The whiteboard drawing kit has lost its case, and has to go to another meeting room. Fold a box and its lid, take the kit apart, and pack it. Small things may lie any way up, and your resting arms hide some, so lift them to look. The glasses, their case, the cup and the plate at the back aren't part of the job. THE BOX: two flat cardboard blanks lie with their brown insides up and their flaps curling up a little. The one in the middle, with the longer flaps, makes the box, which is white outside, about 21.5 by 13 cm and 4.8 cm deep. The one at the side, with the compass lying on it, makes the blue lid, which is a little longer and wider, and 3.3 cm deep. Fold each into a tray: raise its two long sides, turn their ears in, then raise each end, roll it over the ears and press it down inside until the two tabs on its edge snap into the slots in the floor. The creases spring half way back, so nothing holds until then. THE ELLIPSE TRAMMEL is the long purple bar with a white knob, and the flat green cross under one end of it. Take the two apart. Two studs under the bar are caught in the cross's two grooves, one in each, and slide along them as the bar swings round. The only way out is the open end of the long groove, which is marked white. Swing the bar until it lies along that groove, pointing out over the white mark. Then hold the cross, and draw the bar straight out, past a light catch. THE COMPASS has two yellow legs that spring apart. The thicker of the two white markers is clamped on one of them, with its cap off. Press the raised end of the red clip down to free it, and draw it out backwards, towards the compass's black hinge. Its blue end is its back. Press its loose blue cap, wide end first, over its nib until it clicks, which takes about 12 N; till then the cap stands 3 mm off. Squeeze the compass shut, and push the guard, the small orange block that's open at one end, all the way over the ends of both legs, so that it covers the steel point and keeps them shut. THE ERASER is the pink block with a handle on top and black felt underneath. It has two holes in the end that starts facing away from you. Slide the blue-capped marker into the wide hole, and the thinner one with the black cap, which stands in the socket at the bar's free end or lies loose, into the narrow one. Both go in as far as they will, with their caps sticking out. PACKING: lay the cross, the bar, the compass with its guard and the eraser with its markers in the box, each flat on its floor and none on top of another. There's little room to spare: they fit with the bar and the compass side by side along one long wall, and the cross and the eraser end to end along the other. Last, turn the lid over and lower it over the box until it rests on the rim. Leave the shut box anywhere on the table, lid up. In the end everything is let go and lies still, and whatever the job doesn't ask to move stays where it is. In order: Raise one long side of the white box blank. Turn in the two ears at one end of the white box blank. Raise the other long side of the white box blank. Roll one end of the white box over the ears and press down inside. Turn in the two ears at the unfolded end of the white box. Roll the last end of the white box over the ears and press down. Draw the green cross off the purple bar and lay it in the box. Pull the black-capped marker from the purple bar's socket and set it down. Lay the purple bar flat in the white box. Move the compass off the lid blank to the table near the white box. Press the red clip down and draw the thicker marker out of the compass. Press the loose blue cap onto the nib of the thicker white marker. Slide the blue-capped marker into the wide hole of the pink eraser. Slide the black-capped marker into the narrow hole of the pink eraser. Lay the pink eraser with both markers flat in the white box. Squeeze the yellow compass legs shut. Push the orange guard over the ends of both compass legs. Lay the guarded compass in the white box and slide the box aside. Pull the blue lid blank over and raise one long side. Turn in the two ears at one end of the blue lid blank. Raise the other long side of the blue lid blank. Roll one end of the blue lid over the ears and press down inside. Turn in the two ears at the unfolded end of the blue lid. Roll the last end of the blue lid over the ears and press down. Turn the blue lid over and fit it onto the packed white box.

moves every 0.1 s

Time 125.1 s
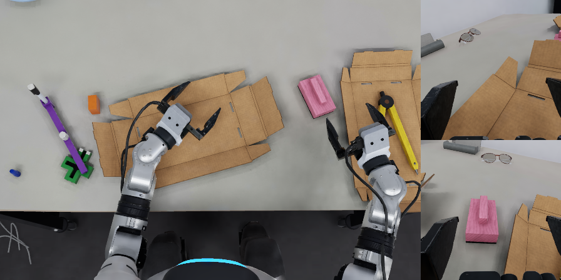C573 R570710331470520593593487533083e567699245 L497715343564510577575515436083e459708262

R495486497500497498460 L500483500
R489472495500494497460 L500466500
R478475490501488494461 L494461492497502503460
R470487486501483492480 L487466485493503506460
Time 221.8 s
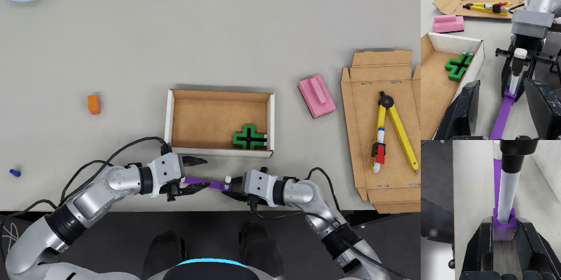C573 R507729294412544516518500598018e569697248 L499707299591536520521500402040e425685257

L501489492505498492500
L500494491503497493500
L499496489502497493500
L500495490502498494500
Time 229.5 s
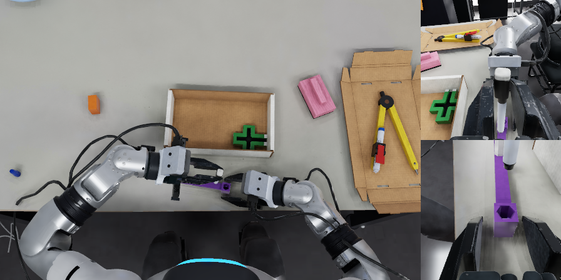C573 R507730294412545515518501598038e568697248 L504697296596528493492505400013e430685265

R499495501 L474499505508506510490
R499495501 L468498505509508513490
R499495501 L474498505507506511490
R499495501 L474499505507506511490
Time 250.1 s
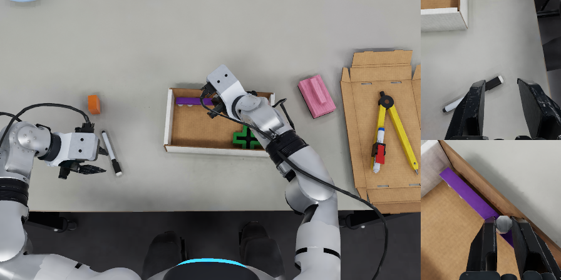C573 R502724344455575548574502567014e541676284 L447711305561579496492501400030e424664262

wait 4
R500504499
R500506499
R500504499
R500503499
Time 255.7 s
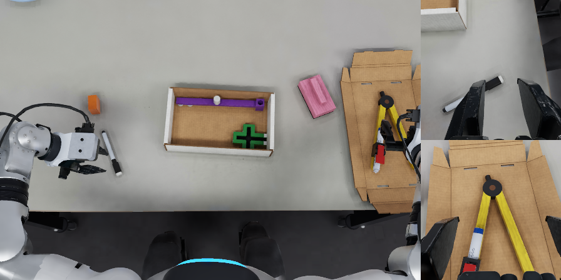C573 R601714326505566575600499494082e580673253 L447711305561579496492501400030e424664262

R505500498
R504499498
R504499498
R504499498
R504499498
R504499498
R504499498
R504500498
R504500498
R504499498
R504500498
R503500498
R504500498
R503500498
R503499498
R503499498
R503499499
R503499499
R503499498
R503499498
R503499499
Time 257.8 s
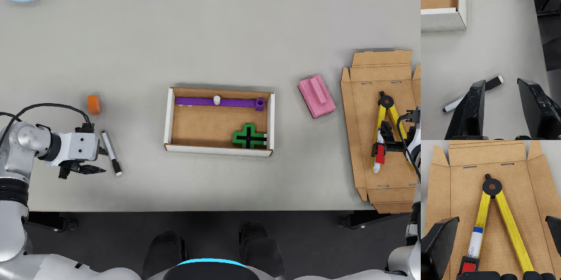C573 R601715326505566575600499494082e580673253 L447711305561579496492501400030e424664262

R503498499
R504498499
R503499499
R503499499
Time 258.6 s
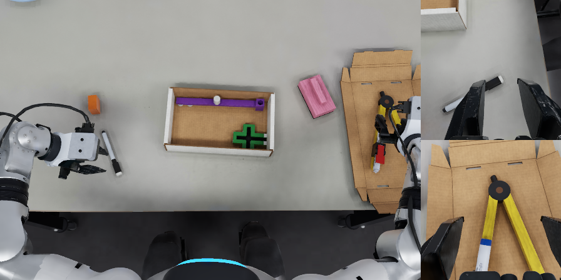C573 R599720331505570571600501492073e576675260 L447711305561579496492501400030e424664262

R505523500493503499500
R506518499496502499500
R506515497498502498500
R505512497
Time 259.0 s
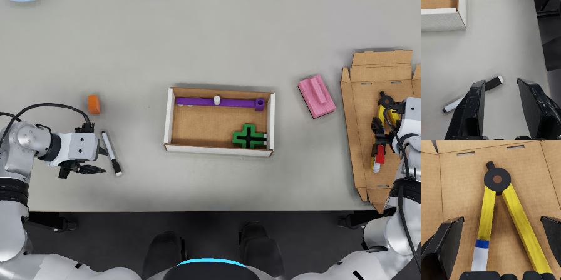C573 R599726331507573568599501490073e573677265 L447711305561579496492501400030e424664262

R503510499
R504509498
R503508498
R502508499
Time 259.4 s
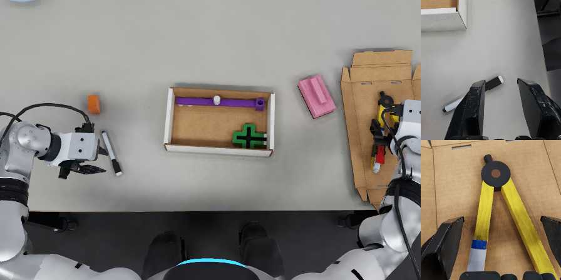C573 R599729331507573568599500489073e571678266 L447711305561579496492501400030e424664262

R501508499
R503505498499500499460
R503502499499500499460
R501501499499500499460
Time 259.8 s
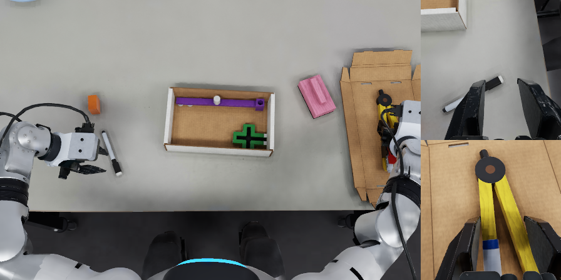C573 R600730331508572568599499489035e570679268 L447711305561579496492501400030e424664262

R500502498499499500460
R499503498498499500471
R500503497498500500473
R500503497499500500473
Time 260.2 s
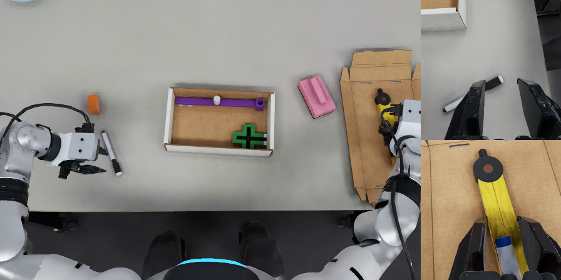C573 R600729332508573568599499489028e570679268 L447711305561579496492501400030e424664262

R500503498499500500473
R501503497
R501503497
R500503497
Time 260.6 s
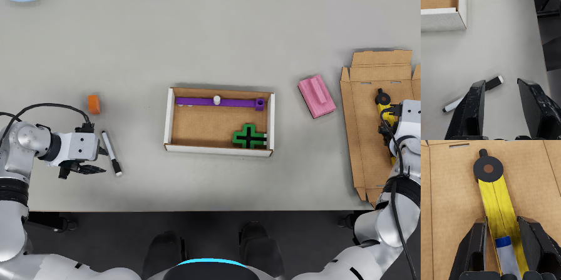C573 R600729332508572568599499489028e570679268 L447711305561579496492501400030e424664262

R501503497
R500503497
R501503497
R500503497
R501503497
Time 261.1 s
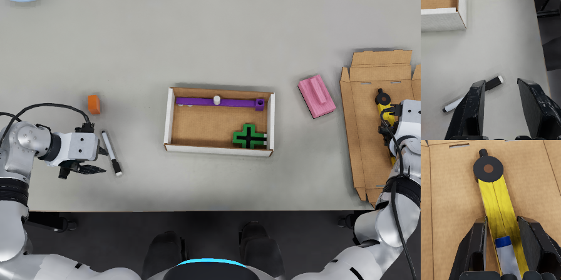C573 R600729332508572568599499489028e570679268 L447711305561579496492501400030e424664262

R500503497
R501503497
R500503497
R501503497
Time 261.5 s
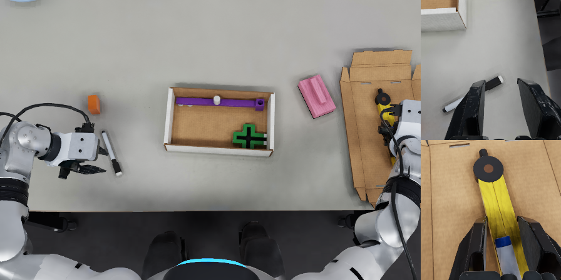C573 R600729332508572568599499489028e570679268 L447711305561579496492501400030e424664262

R500503497
R501503497
R500503497
R501503497
R500503498
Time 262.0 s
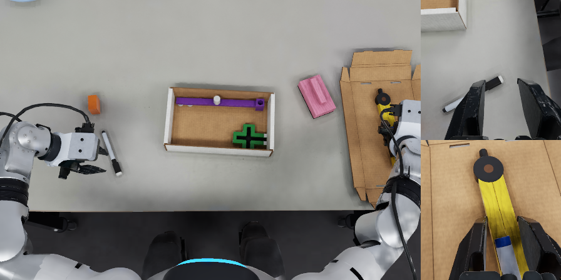C573 R600729332508572568599499489028e570679268 L447711305561579496492501400030e424664262

R501503497
R501503497
R500503497
R500503497
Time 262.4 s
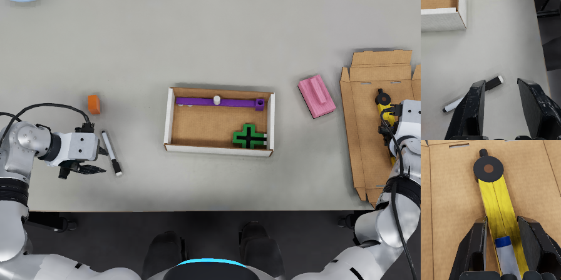C573 R600729332508572568599499489028e570679268 L447711305561579496492501400030e424664262

R500503497
R500503497
R501503497
R501503497
R499503494
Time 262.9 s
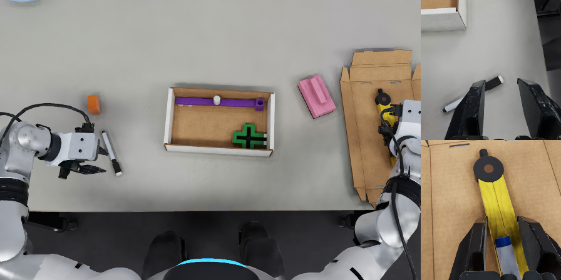C573 R600729331508572568599499489028e570679267 L447711305561579496492501400030e424664262

R497503492
R495502494
R494502495
R494501493500500501490
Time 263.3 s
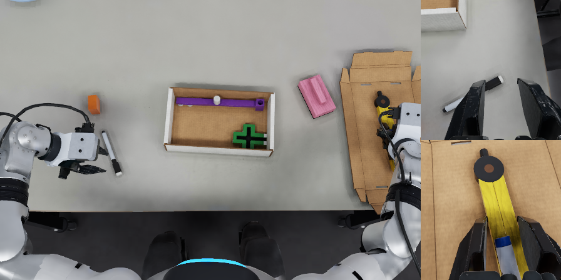C573 R599729330509572568599498489028e573679263 L447711305561579496492501400030e424664262

R495501494
R496501496500500501540
R498502498499500502540
R500502498499500501536
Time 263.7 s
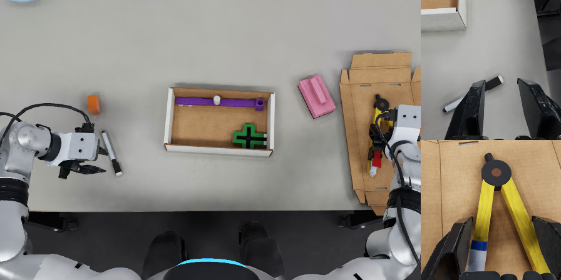C573 R597729329507572569600499490062e574680261 L447711305561579496492501400030e424664262

R503502497499501500516
R502501498
R501501498
R501501498
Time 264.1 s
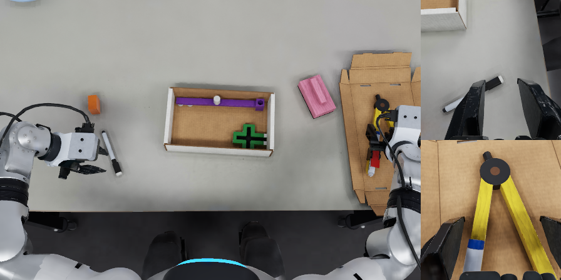C573 R597730329507572569600500490071e574680261 L447711305561579496492501400030e424664262

R502501498
R503503497499494500500
R504505496498487500500
R505505495498490499500
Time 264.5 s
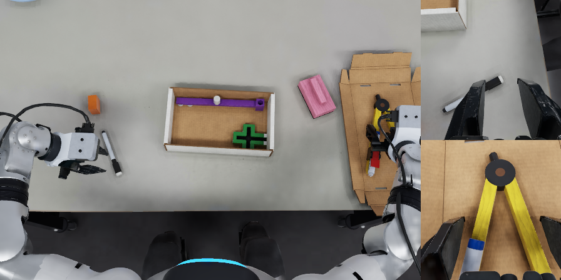C573 R597730329500572569600501499071e573679263 L447711305561579496492501400030e424664262

R506504494498495498500
R504503495
R505502497
R503501498
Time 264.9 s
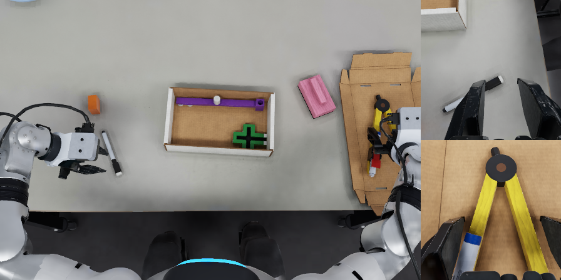C573 R598730328498573569600501502071e572679264 L447711305561579496492501400030e424664262

R502501498
R502501498
R503501497
R504502496
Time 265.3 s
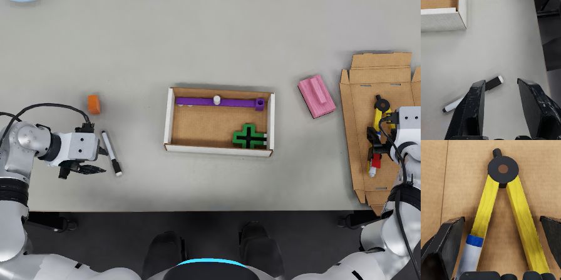C573 R597730329498573569600500503071e572679264 L447711305561579496492501400030e424664262

R504502497
R504501497
R504501497
R502501498
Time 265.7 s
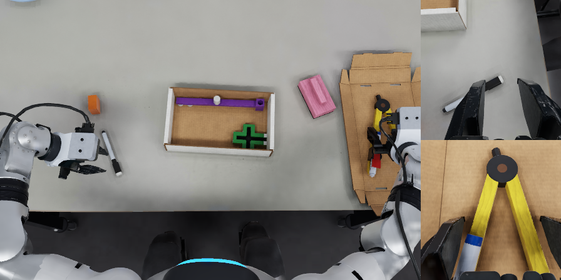C573 R597730329498573569600500503071e572679264 L447711305561579496492501400030e424664262

R503501497
R503501497
R503501497
R503501497
R504501497
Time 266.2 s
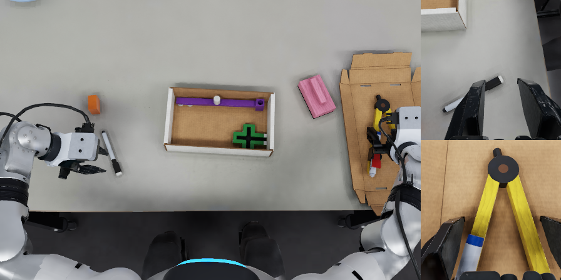C573 R597730329498573569600500503071e572679264 L447711305561579496492501400030e424664262

R504501497
R504502497
R503501498
R503501498
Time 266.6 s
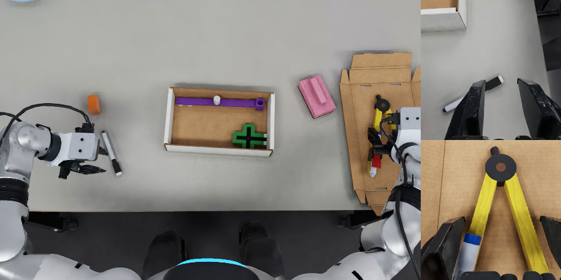C573 R598731328498573569600500502071e572679264 L447711305561579496492501400030e424664262

R502501498
R502501498
R501501498
R501502498
R502503497
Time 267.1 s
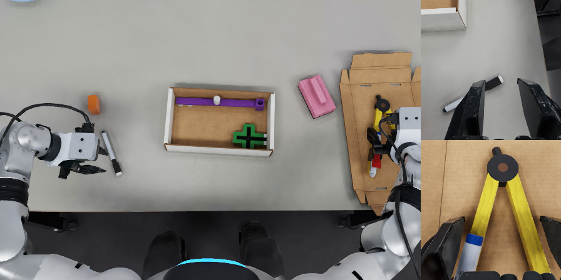C573 R597731328498573568600500503071e572679264 L447711305561579496492501400030e424664262

R503503497499501499460
R503502497499501500460
R502503497499501500460
R501503497499501500461
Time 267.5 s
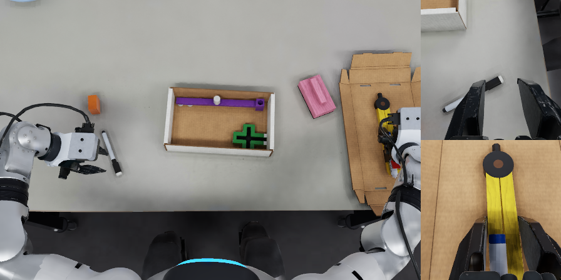C573 R598731328500573569600499502027e572679264 L447711305561579496492501400030e424664262

R500503497499500500472
R499503497499500501475
R500503497499501501475
R500503497499501501475
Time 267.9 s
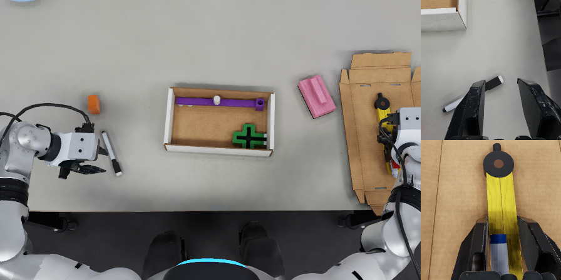C573 R598731328500573569600498502026e573680264 L447711305561579496492501400030e424664262

R500503497
R501503497
R501503497
R501503497
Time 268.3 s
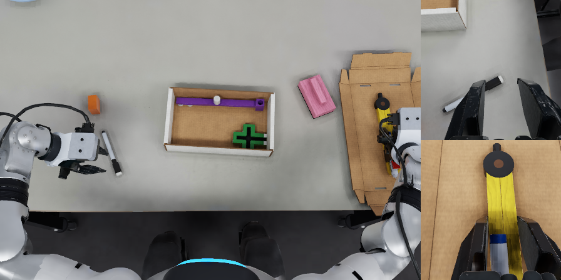C573 R598731328500573569600499502026e573680264 L447711305561579496492501400030e424664262

R500503497
R500503497
R500503497
R500503497
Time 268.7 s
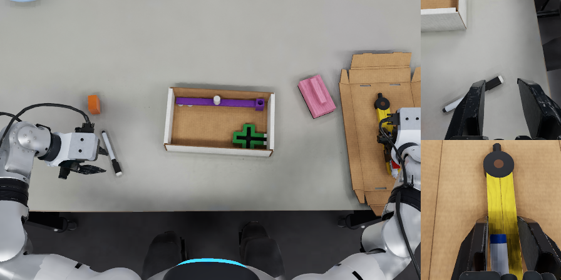C573 R598731328500573569600498502026e573680263 L447711305561579496492501400030e424664262

R500503497
R500503497
R500503497
R500503497
R501503497
R501503498
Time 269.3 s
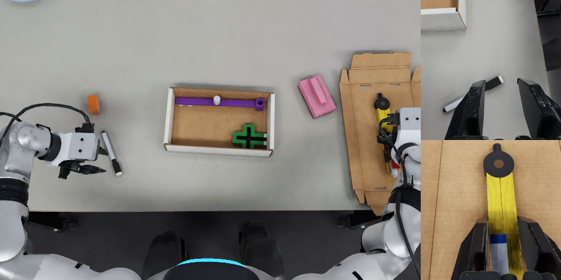C573 R598731328500572569600499502026e573680263 L447711305561579496492501400030e424664262

R501503498
R501502498
R500502498
R500503498
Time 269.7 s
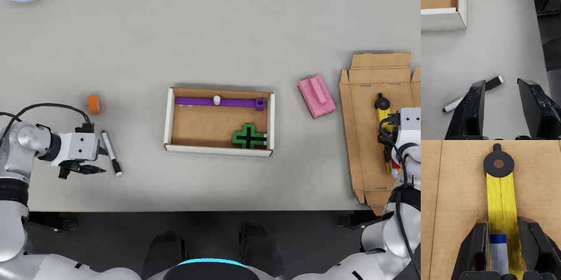C573 R598731328499572569600499502026e573680264 L447711305561579496492501400030e424664262

R500503498
R500502498
R501502498
R500503498
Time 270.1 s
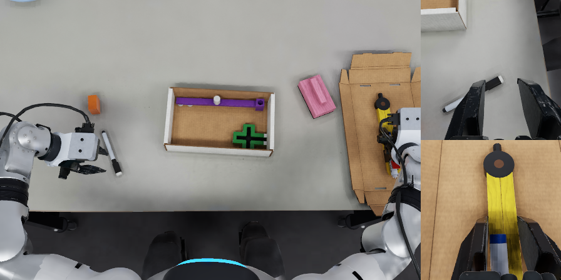C573 R598731328500573569600499502026e573680263 L447711305561579496492501400030e424664262

R501503498
R500502498
R500502498
R500496497
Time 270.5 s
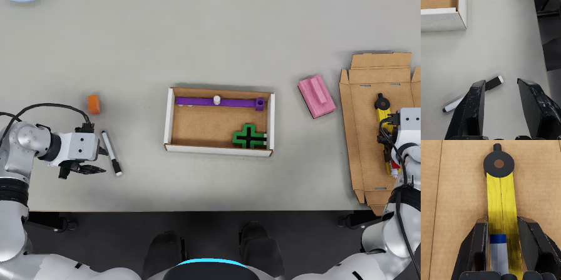C573 R598731328500573569600499502026e573680263 L447711305561579496492501400030e424664262

R500489496
R497476494
R493465495
R483462492501501501490
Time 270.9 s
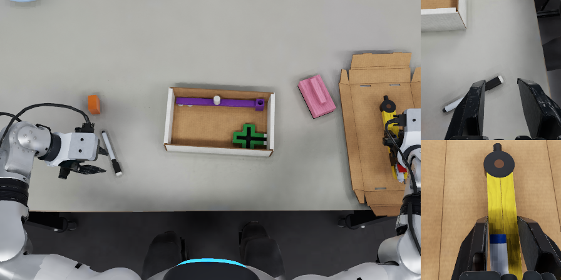C573 R598723324501575567600498500026e578675256 L447711305561579496492501400030e424664262

R474465490502503502490
R466477487503507503490
R460485487504510504490
R463488490505510504490
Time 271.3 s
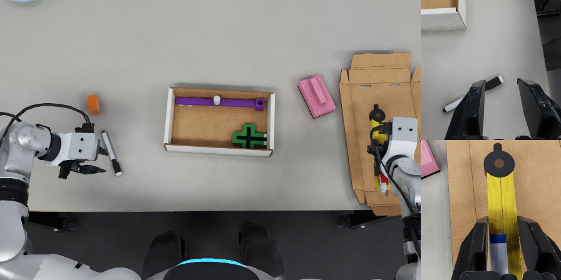C573 R587720317506576565600500491026e581672247 L447711305561579496492501400030e424664262

R465485490506511503490
R467486489506512502490
R468487490505511502490
R468488489505512502490e496523492
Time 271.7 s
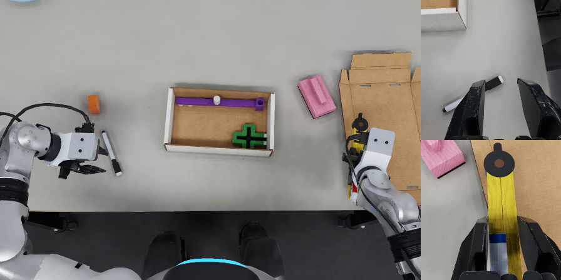C573 R576719312514575565597502477026e581674242 L447711305561579496492501400030e424664262

R468492486505513502490e493530493
R471492485504512502490
R473490485504512501490
R470494483503513502490
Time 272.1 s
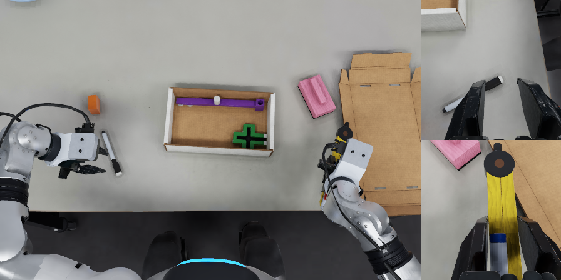C573 R564718307521573565593505463026e578684240 L447711305561579496492501400030e424664262

R470497482502512502490
R473504482505514501490
R477509482508516500490
R485507488507512499490
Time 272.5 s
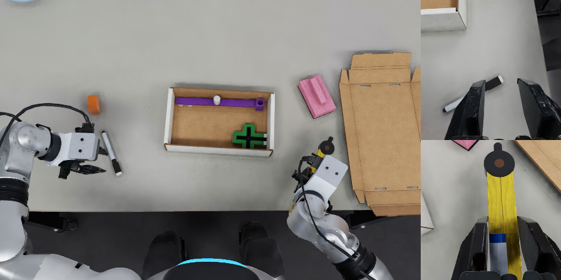C573 R553720301530571564586510449026e571695241 L447711305561579496492501400030e424664262

R496509493503511498490
R501515495499511499490
R501518496497511501490
R502515496497509500490
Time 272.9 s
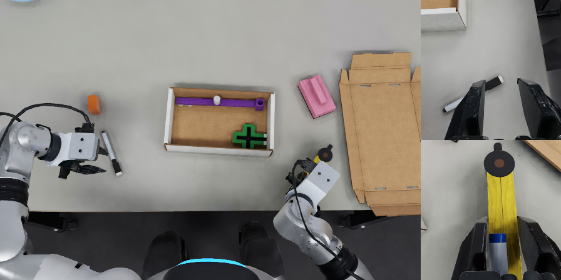C573 R552725299537572559579509439026e566701240 L447711305561579496492501400030e424664262

R502511497499507500490
R503508499500506499490
R503507500501505499490e488509494
R501507499501504499490e488508494
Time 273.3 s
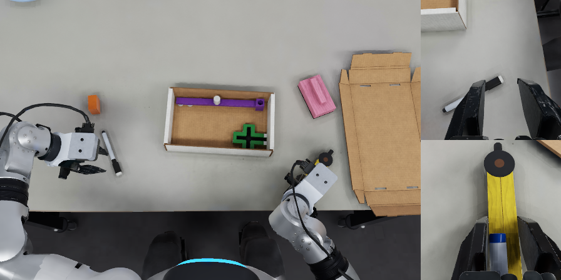C573 R553729299541573555575508434026e562704239 L447711305561579496492501400030e424664262

R501506499501503499490
R502505500501503499490
R500506500
R499504499
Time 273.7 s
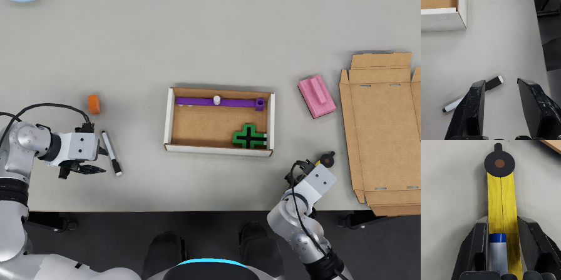C573 R554731299543572554573508432026e560706238 L447711305561579496492501400030e424664262

R499503499e494504496
R498503498e494504496
R498502498
R498503498
